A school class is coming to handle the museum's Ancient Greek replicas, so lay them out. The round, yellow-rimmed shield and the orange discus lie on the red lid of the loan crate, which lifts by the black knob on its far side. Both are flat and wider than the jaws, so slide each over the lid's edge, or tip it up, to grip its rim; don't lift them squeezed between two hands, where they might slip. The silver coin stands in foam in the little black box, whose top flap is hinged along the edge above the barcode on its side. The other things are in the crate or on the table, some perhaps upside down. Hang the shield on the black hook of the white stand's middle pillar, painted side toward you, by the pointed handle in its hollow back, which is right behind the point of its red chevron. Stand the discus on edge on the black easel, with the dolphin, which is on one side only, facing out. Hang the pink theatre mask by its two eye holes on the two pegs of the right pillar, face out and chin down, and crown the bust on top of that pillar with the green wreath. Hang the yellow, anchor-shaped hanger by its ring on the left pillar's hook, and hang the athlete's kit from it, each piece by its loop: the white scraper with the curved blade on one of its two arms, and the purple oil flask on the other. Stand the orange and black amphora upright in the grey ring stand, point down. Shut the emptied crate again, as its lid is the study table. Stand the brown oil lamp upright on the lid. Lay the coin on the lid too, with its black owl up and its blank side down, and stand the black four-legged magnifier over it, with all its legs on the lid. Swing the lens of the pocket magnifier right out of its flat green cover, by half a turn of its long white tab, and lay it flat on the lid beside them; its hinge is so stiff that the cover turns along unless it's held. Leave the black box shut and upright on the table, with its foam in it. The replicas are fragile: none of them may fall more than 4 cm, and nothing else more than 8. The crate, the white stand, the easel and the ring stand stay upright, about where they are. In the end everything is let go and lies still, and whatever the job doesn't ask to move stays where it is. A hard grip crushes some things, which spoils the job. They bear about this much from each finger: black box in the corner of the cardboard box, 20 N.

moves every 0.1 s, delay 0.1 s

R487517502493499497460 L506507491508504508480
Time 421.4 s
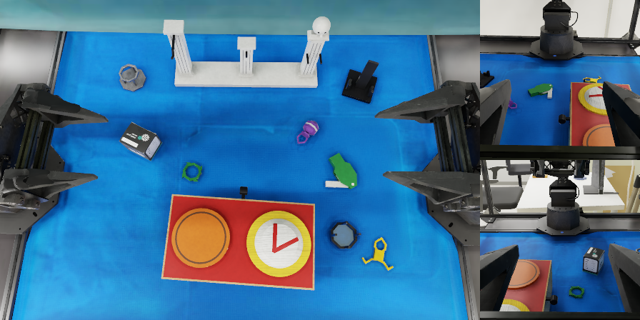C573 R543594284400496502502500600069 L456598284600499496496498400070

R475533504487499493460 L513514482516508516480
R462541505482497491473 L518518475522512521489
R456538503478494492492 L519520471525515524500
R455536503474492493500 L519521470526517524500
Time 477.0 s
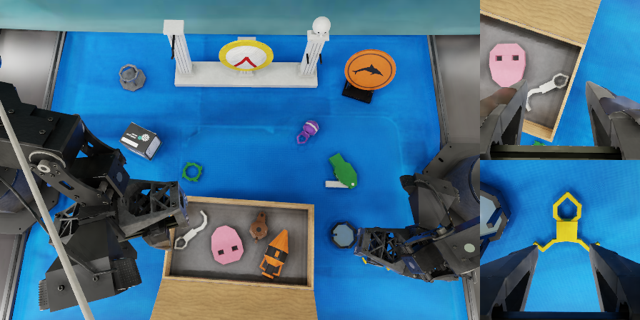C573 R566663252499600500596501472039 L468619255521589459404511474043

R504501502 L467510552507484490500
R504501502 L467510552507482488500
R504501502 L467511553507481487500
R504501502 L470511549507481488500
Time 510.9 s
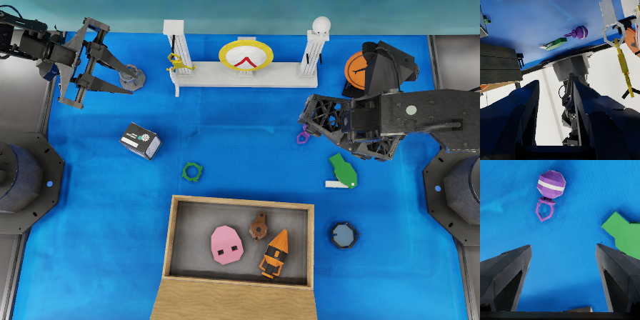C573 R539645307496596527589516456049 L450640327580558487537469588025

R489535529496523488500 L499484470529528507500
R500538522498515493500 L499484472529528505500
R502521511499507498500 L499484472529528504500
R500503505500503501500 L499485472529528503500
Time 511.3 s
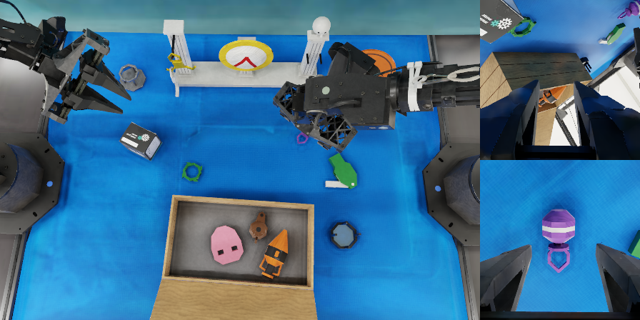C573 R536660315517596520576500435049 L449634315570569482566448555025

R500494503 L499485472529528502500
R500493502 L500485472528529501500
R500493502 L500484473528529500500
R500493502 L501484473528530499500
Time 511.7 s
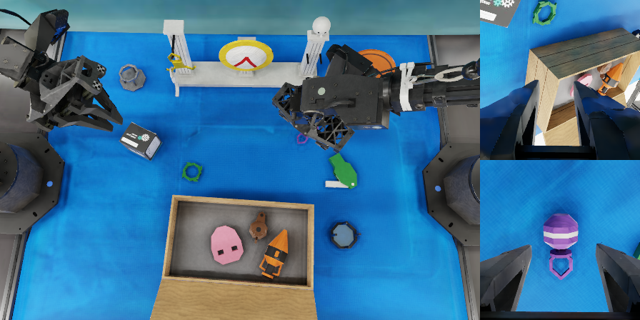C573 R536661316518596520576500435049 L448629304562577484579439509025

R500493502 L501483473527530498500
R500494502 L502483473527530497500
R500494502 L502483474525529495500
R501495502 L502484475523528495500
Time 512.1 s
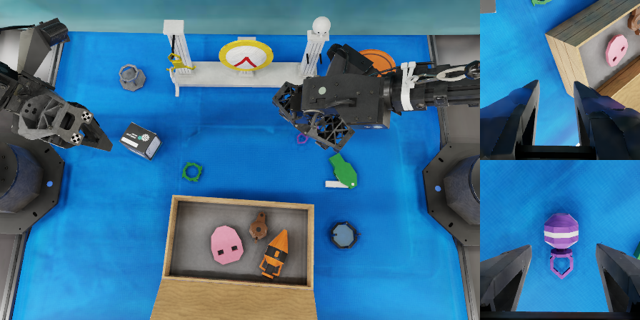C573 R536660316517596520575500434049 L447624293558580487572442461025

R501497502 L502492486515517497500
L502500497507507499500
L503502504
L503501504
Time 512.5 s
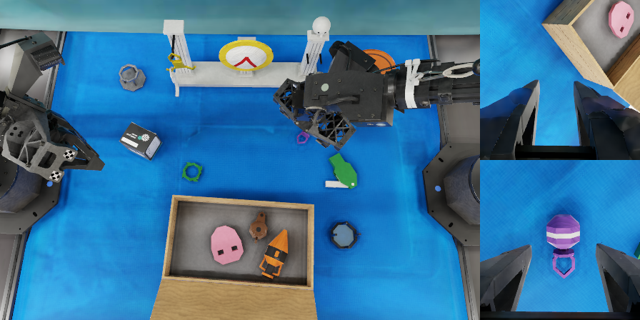C573 R536659317516597520575501434049 L447621287557581487560448440025

L503501504
L503501504
L503501504
L503501504
L502502503
L502501502
hold
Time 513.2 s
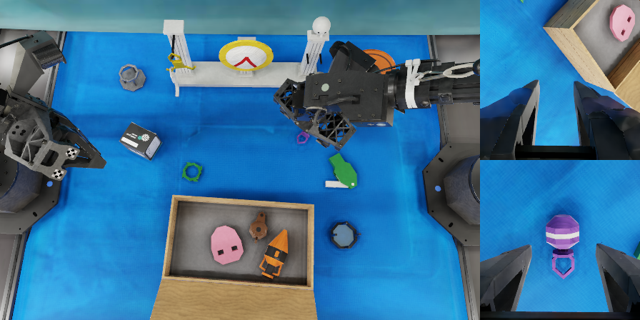C573 R536659317517597520575501434049 L447622288558581488560448439025

hold
hold
hold
R504511502499500499500
R508520504499500498500
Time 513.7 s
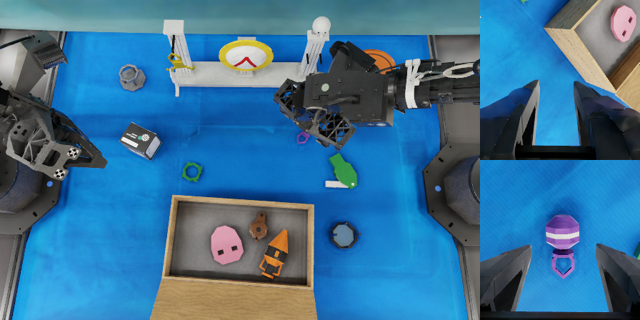C573 R536660317517597520575501434049 L448622288557581488560448439025

R508524505
R507525504
R505519503
R504515502
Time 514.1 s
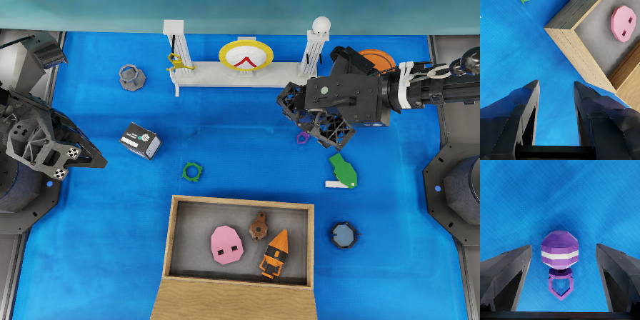C573 R538666318517597519575500434049 L448622288557581488560448439025

R503512502
R503512501
R500507501500499499500
R496502500500499500500
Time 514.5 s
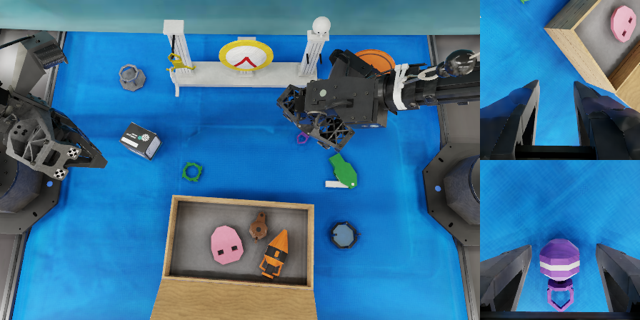C573 R539668319517597520575500434049 L448622288557581488560448439025

R497501500
R497501500
R497502500
R497501500
R497502500
R498502500
R499501500
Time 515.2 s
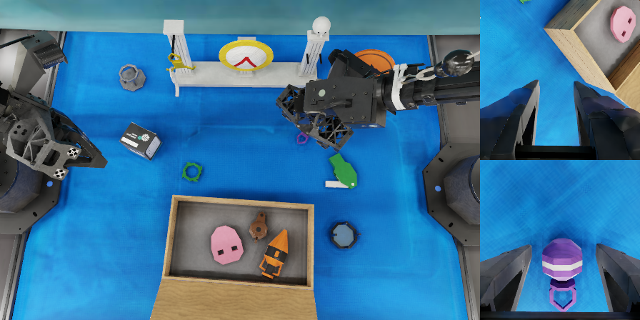C573 R538669319517597520575500434049 L448622288558581488560448439025

R499501500
hold
R499501500500500500460
R500500499500500500460
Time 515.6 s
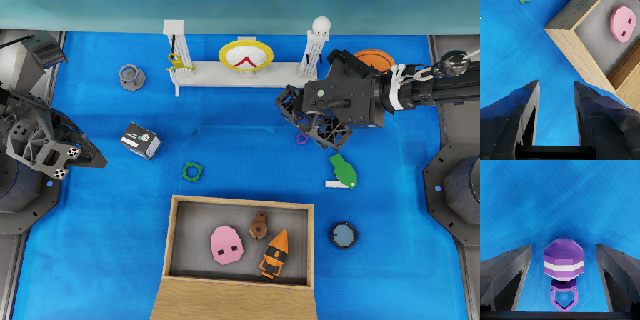C573 R538669319517597520575500434042 L448622288558581488560448439025

R500500500500500500465
R500500500500500500474
R501500500500500500474
R500499500500500500474
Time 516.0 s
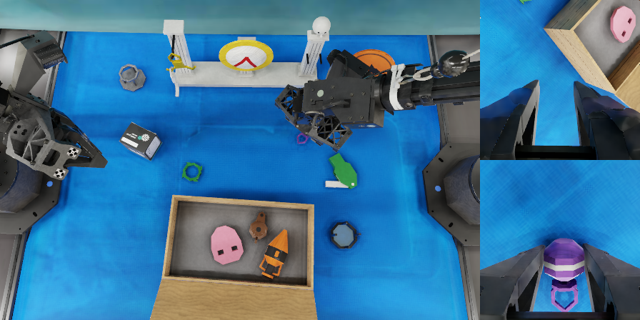C573 R538669319517597520575500434028 L448622288558581488560448439025

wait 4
R496481502500502504490
R492463504499504507490
R487462503494511517490
R485471503490517525490
R480478505488521530490
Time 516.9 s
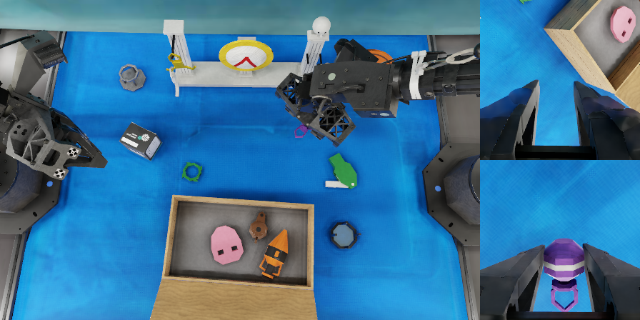C573 R535660319506599514570506429028 L448622288558581488560448439025

R476481506489523532490
R472481506490524532490
R470480506490524532490
R468480507491525532490
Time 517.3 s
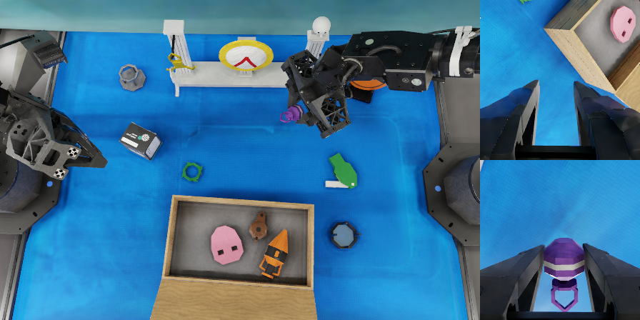C573 R526654321471596505543517412028 L448622288558581488560448439025

R465480509492527532490
R463486508493529529490
R461490507493529527490
R455491509494531526490
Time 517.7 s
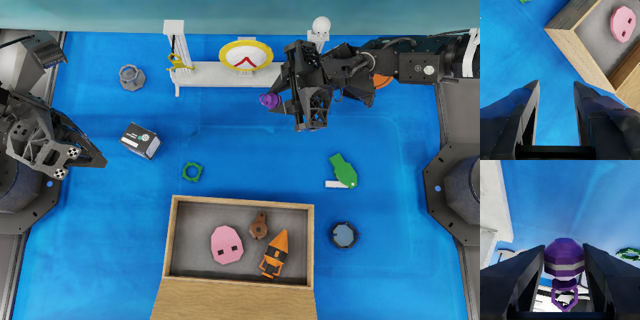C573 R513648324440579512506519402028 L448622288558581488560448439025

R450490510494533525490
R453494510495533521490
R468497507497524513490
R470503508497526511490
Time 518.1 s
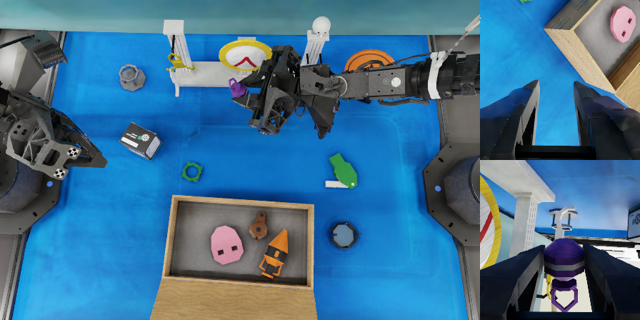C573 R497645328429562532466510406028 L448622288558581488560448439025

R465505513496532511490
R459507513496535512490
R465507516497526508490
R473507522498516505490
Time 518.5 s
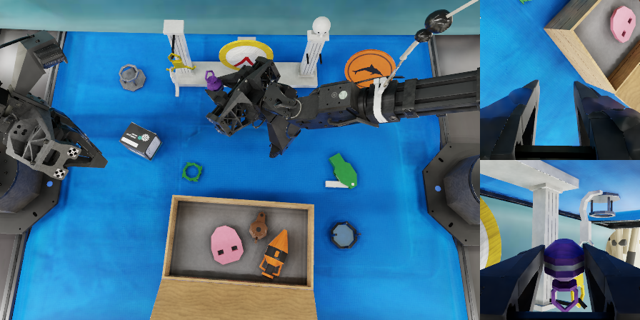C573 R485648332437555554435500424028 L448622288558581488560448439025

R487503517499508502490
R497500510500504501490
R501497504
R500496502
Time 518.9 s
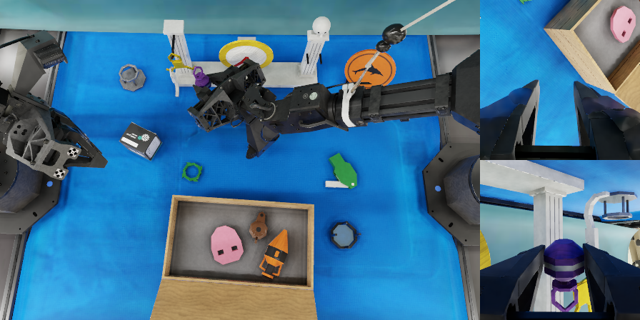C573 R480651336441555559428498430028 L448622288558581488560448439025

R500496502
R500496502
R500496502
R500496502
R500496502
R500496502
R500497502
R500497501
R500497501
R500497501
R500497501
R499497500
R499497500
R500498500
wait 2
R498500504
R496500508500501502490
R495501509
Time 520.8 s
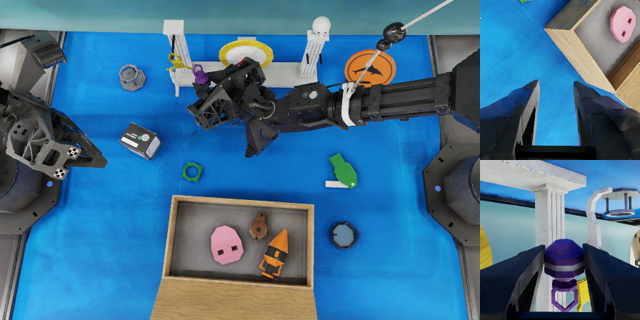C573 R480649337441554560428498431028 L448622288558581488560448439025

R496505508501501501490
R498509502
R501512498
R501511498
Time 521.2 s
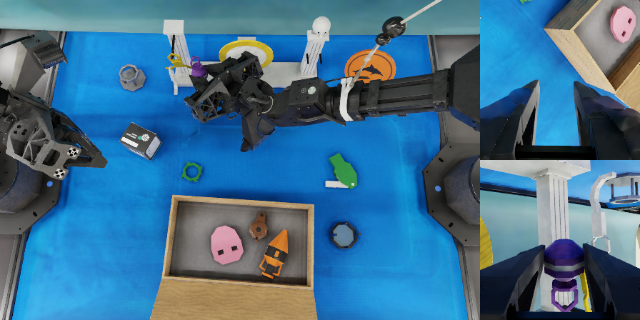C573 R478647339440552561427495432028 L448622288558581488560448439025

R501512497500499497490
R501513497500499497490
R501513497500499497490
R501513497500499497490
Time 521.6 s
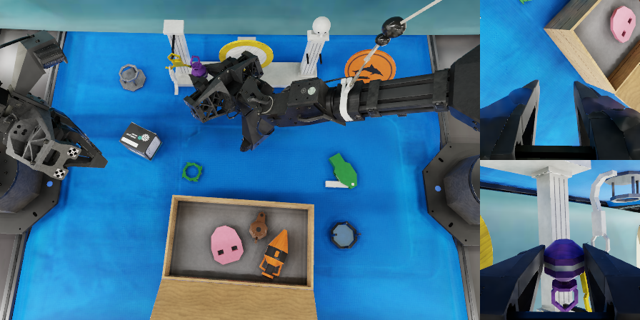C573 R478647340440551562427495432028 L448622288558581488560448439025

R501513497500499497490
R501509497
R501506498
R501504499
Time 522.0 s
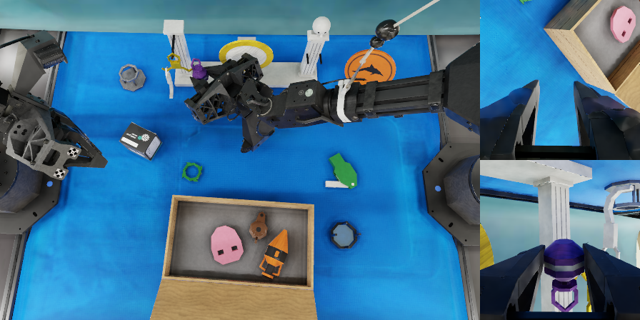C573 R479650339441552561427497432028 L448622288558581488560448439025

R501502499
hold
hold
R498500501
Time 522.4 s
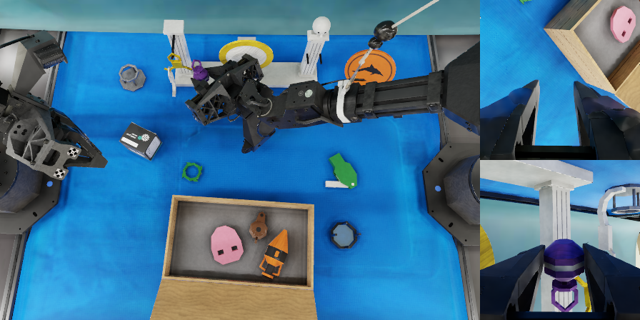C573 R479650339441553561427497432028 L448622288558581488560448439025

R496500504500501500490
R496500505
R495498505
R495497505
